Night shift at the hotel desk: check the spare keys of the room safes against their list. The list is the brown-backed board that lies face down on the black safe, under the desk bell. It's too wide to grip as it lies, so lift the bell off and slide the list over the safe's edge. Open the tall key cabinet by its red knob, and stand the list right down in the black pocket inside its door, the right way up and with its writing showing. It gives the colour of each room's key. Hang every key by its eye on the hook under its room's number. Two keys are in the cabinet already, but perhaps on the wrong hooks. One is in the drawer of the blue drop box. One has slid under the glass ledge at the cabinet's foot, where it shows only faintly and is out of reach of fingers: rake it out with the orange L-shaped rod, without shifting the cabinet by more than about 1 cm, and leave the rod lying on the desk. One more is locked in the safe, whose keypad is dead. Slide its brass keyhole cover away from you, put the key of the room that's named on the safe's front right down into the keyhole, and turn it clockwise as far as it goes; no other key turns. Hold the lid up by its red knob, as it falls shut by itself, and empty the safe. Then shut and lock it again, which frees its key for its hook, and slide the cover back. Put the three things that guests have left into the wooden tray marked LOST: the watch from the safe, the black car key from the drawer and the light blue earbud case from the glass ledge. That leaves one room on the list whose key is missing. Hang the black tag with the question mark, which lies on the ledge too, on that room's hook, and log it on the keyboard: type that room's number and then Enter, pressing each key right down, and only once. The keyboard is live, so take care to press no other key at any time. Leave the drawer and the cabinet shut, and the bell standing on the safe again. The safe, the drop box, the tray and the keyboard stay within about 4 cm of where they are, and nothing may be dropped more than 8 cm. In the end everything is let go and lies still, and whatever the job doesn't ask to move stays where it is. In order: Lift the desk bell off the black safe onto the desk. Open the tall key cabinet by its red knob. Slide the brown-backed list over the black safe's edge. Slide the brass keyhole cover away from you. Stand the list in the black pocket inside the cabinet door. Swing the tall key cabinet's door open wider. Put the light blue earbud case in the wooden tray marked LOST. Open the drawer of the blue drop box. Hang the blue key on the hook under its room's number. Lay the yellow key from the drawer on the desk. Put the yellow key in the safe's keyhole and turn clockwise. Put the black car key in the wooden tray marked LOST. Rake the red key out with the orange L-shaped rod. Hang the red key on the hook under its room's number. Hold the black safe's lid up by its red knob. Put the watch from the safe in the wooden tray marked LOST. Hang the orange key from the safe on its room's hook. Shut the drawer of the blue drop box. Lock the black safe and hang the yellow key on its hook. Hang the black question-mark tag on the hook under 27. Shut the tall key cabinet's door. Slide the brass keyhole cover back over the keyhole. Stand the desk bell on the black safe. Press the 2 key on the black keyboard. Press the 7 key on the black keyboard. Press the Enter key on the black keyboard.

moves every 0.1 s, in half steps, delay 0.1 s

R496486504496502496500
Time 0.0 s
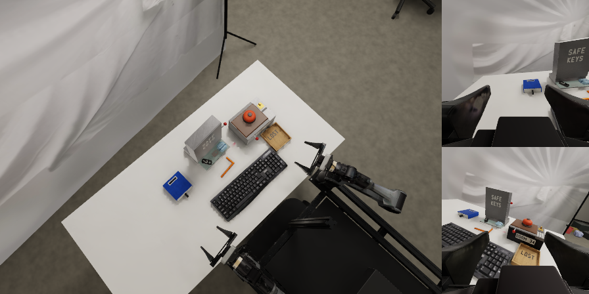C573 R586804334412508547545480587100 L480802239422508562562514577100

R492472509492502490500
R478444521485504481500
R466422531478508474500
R447418549473512470494
R434422561470512467494
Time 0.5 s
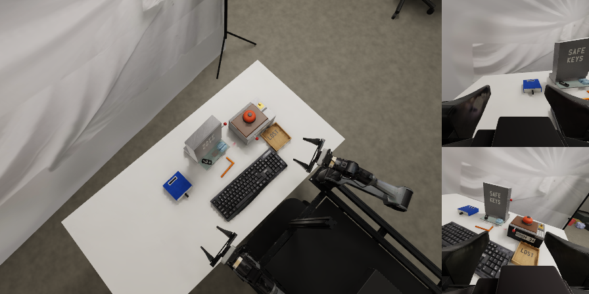C573 R582796337415523547544483588098 L480802239422508562562514577100

R431446564472512472494
R432464563476512476500
R436476558479510478500
R457482542485508487500
R458490546488508486500
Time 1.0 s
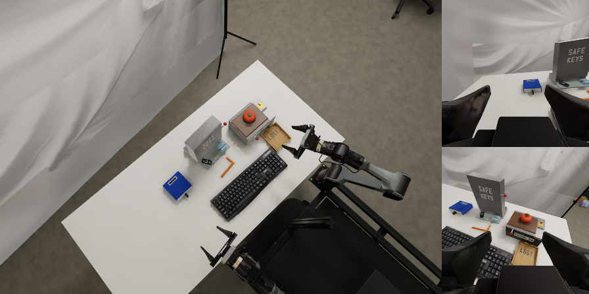C573 R567787349426549546548491587091 L480802239422508562562514577100

R452496553487508485500
R442498561485508481500
R458498546488506486500
R458506546488508486500
R454512550487508488500
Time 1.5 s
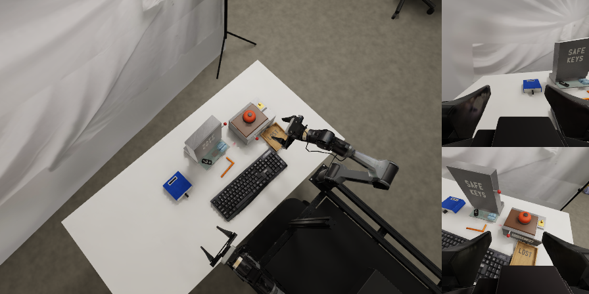C573 R558788357434562543550493587091 L480802239422508562562514577100

R445516561484510485500
R463512547488508489500
R464518546490508491500
R460526550488508489500
R452532559487508485500
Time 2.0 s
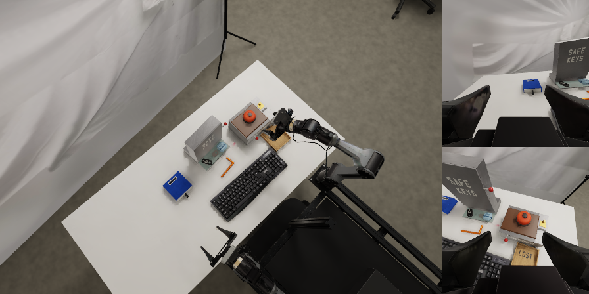C573 R548793367442572539553496585091 L480802239422508562562514577100

R467522545490508491500
R469528543490508491500
R468536547488508489500
R462544554488508486500
R475532542490508491500
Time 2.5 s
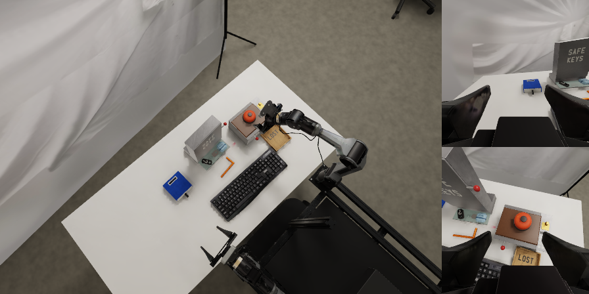C573 R540802376451580535556498583091 L480802239422508562562514577100

R479532538491508492500
R482530535493508493500
R482530535493506493500
R485528532494506495500
R489520527497506494500
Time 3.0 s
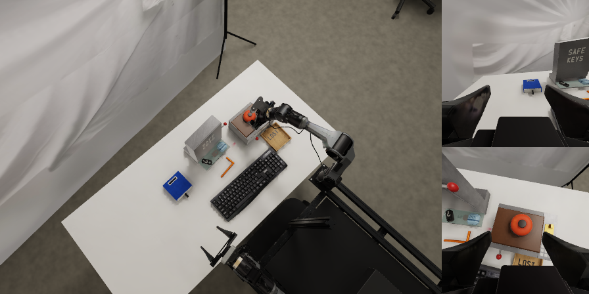C573 R535811382458586531559500581091 L480802239422508562562514577100

R491512522497504497500
R494508519497504497500
R497506519
R497506519499504499500
R497506519499504499500
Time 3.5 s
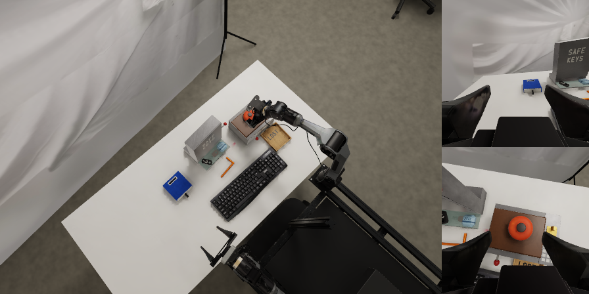C573 R533815385461588529560500580091 L480802239422508562562514577100

R495506517497504497500
R497504516
R499500513
R502496510
R502494510
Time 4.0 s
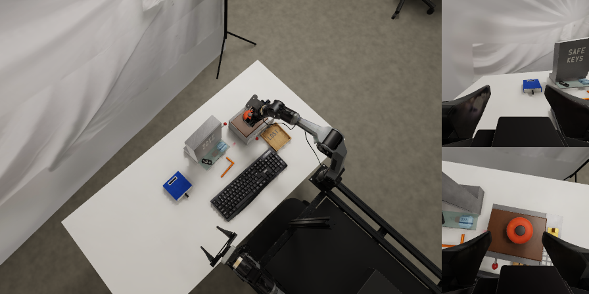C573 R532817386463589528560500580091 L480802239422508562562514577100

R500492508
R502492507
R502492507
R502494507
R502496504
hold
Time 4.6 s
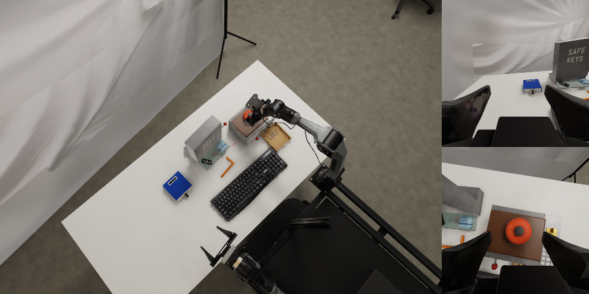C573 R532817387463589528561501579091 L480802239422508562562514577100

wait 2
R499514504
R499526507
R496544510501500499495
R496552510501500499495
R495550509
R496542507
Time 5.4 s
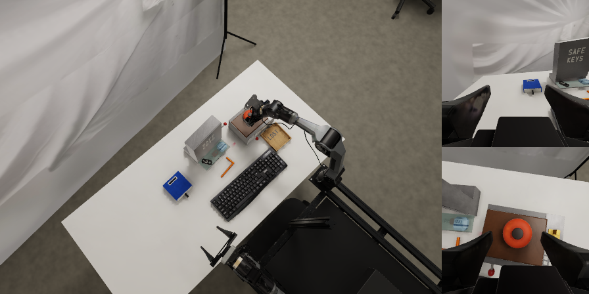C573 R532822388464589528562501579087 L480802239422508562562514577100

R496536507
R496530507
R497528506
R499526504
R499524504
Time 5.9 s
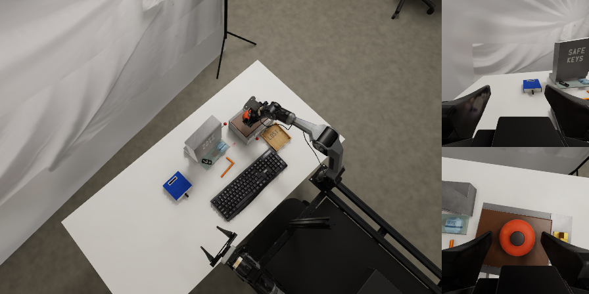C573 R531828389464589528562501578087 L480802239422508562562514577100

R497524503
R499520501
R500516503
R501512501
R501510501
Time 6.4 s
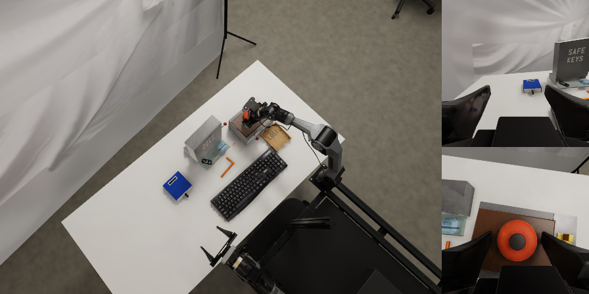C573 R530831390464589528562501578087 L480802239422508562562514577100

R501508501
R500510500
R500510500501498501494
R501508501501498501494
R501504501500498500488
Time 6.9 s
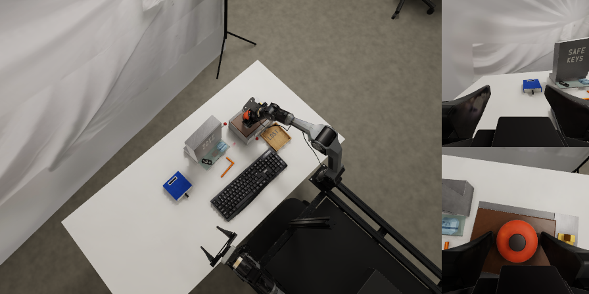C573 R530832390463589528562500578082 L480802239422508562562514577100

R500500500500498500488
R499498499500500500488
R499498499500500500488
R499498499500500500488
R499500499500500500494
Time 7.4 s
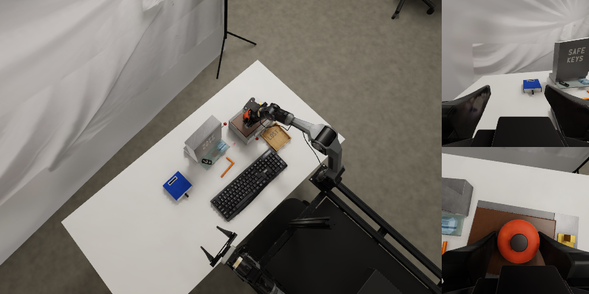C573 R531832390463589529562500579070 L480802239422508562562514577100

R499498499500500500494
R499498499500500500494
R499500499500500500504
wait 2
R501482499 L499486510497504503500
R501466499 L501472520492510506500
R520452510500504500500 L497446536488514513488
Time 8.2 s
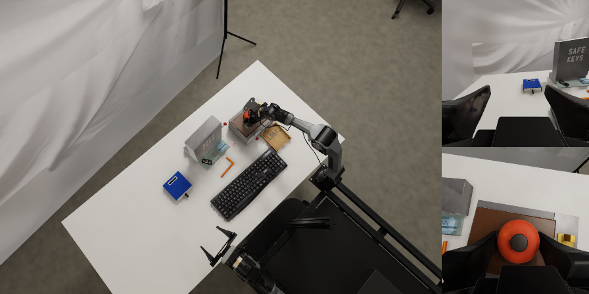C573 R531832390464589528562500579070 L480803239422509562563515577100

R536442522501510501500 L495424547485520519488
R543444531503512503500 L495422547487518520494
R556452537503516503500 L496426555488520522491
R564458539503518503500 L499432564488522522491
R573464542501520501500 L499432572488524522500
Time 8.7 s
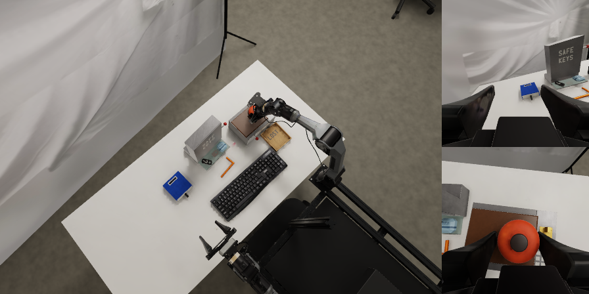C573 R539823395466589531567500574070 L479790249431510571570530564081

R557476530501514499500 L501446552494518516500
R558490526501514499500 L497450554492516517492
R564498525501516499500 L492452563491516519492
R574500532503518500500 L490446577488518522500
R558496531504516501500 L492450563492514520500
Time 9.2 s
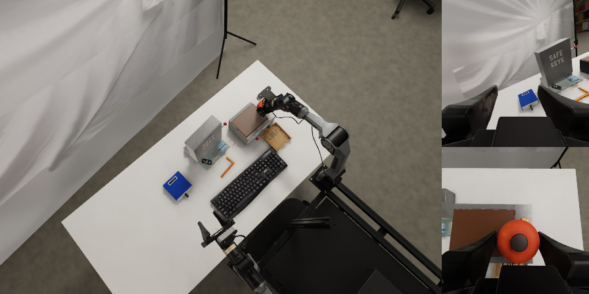C573 R550822400470590533574500567070 L478783260438510578574542553073

R557504530504516501500 L493456567494514519491
R561514528504516501500 L497460575492514520491
R568524529504518501500 L496460585492516520500
R552516526504514501500 L496466564497510516500
R548520522506512503500 L497472565498510514492
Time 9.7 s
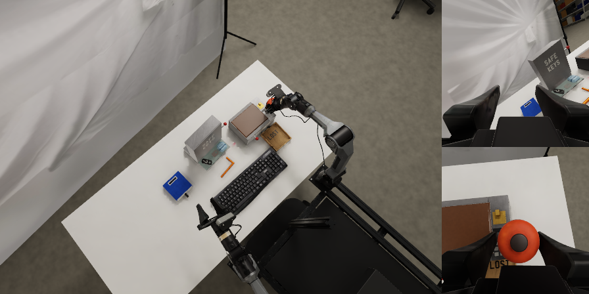C573 R562827405475590536582500558070 L477776275446510584572556540065

R550528519506512503500 L499476575497510516492
R559538518506514503500 L499476588495512520500
R546528515504512501500 L499478567497508516500
R544528511506512503500 L502482566499508513493
R549536509506512503500 L505488575498510514493
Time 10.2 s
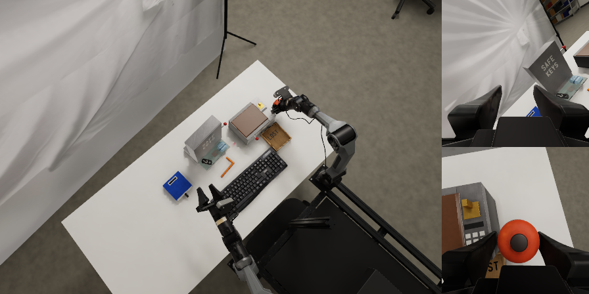C573 R572835407478590538586500551070 L476775290452511587569566530056

R556546507504512501500 L506488586497510519500
R543532506504510501500 L503488565499508516500
R540534504504510501500 L506494565499508516494
R544542499503510503500 L511498575499508516494
R552552496503512503500 L515502587497510519500
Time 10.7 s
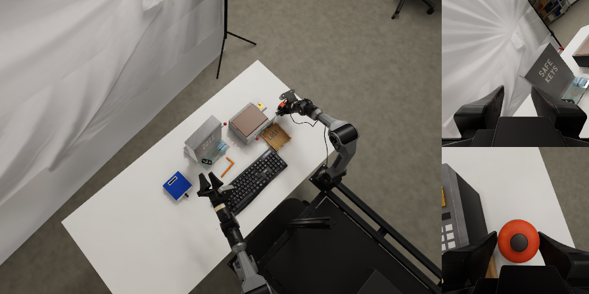C573 R581843407480589541590500544070 L477776304457511590564574522048

R541540497501508501500 L512498565498508514500
R528534499501506501500 L514502562499506513500
R518532501 L519506568499506516500
R516536501 L522512580498508520500
R513530501503502500500 L516508560499506513500
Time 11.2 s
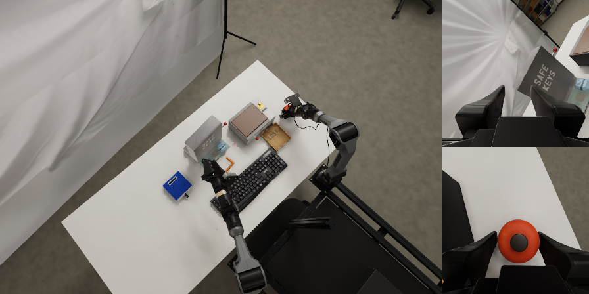C573 R588851406482589542592500540070 L481780319463511592556582513047

R507522501 L517510559499506513500
R504516501 L523514564501506514500
R504516501 L530520574499506518500
R504514501 L522514556501504514500
R504510501 L522518553499504513500
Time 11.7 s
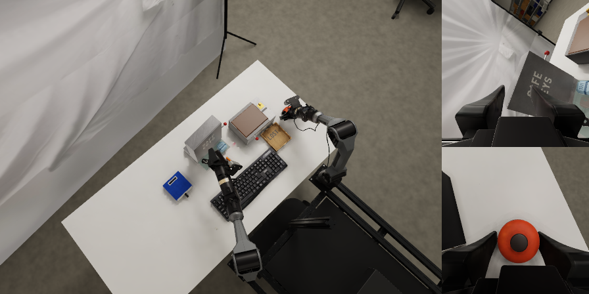C573 R589856406482589543592500539070 L486787332467512594547588505047

R504506501 L527522557501504514500
R504504501 L534528566499506516500
R503504500 L528520550499504513500
R503504500 L528522547501504514500
R504504501 L533526549501504514500
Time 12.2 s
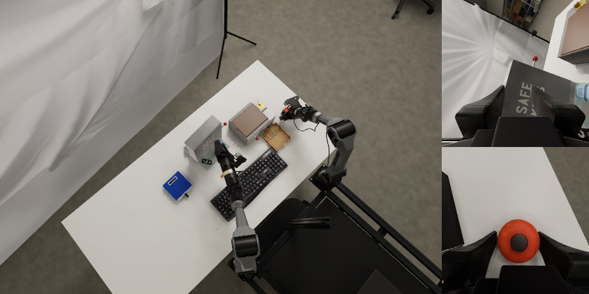C573 R589857406482589543592500539070 L491794343470513595538593499047

R503502500 L540534558501506517500
L530526544502504513500
L525520541501502511500
L520516540502502510500
L520514540503502508500
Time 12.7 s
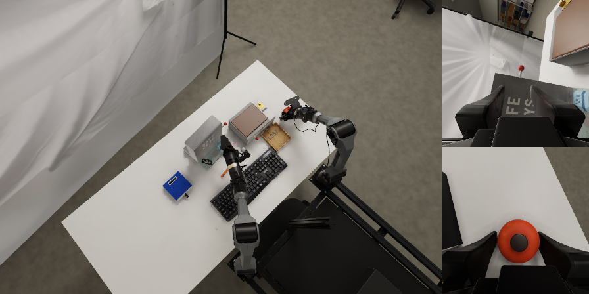C573 R589857406482589543592499539070 L498803352473513595528596495047

L519512536503502508500
L517508529503500506500
L511500521
L505494518
L499490518
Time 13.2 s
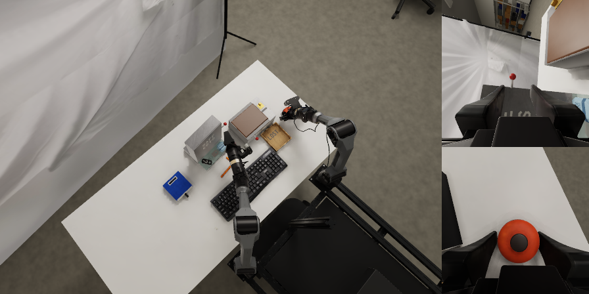C573 R589857406482589543592499539070 L501808358474513596523597493047

L497488521
L497490521
L495494520503500500500
L495498517
L496498513
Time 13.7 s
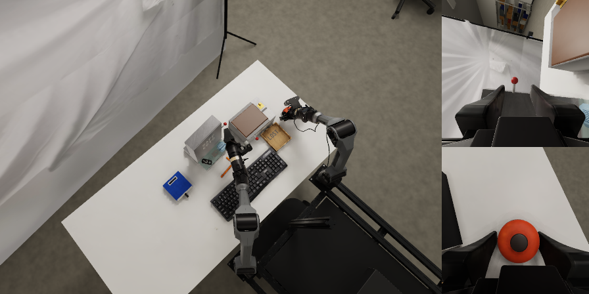C573 R589857406482589543592499539070 L500807361474511596523597495047

L498496509
L497496506
L497496503
L497496503
L497496503
L497496503
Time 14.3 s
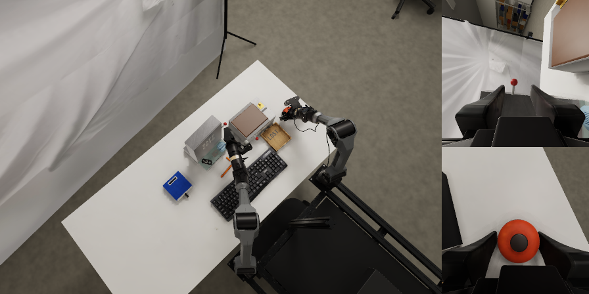C573 R589857406482589543592499539070 L501807362474511596523597495047

hold
hold
hold
hold
R500500500500500500514 L495498514500500500495
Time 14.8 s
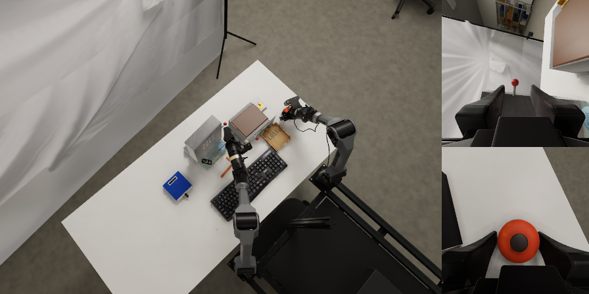C573 R589857406482589543592499539070 L500807363474511596523597495046

R500500500500500500513 L490496526501500499495
R500500500500500500507 L486496539501500499494
L484498545
L486502539
L490504529
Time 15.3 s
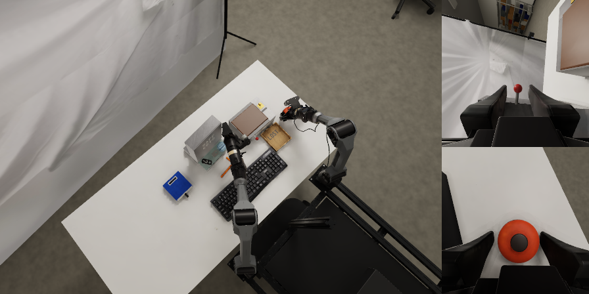C573 R589857406482588543592499539082 L498806370474510596524597496039

L494504516
L498502509
R503484497 L497500503
R504466493 L496498502
R504442487499498499500
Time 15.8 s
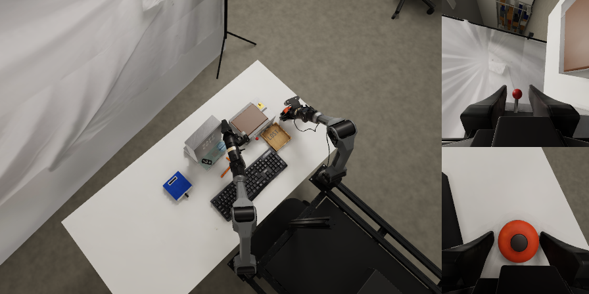C573 R589855406482588544592499539082 L498807373475511596523597495039

R503426479497494497500 L496498502
R502440480497494497500 L496500502
R485450489500482494495 L497500500501498501495
R471456496501470490495 L497500500501498501495
R463456499502460486493 L497500500500498500493
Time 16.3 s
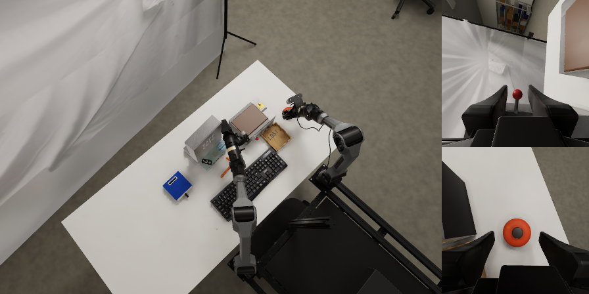C573 R590844404482589543589497545079 L497807373474511596523597495036

R457456496501456484493 L497498500500498500493
R457456496501454484493 L499498499501500499493
R457456494502454486493 L499500499500500500493
R457458494503454484493 L500500500500500500493
R456458495503454484493 L500500500500500500493
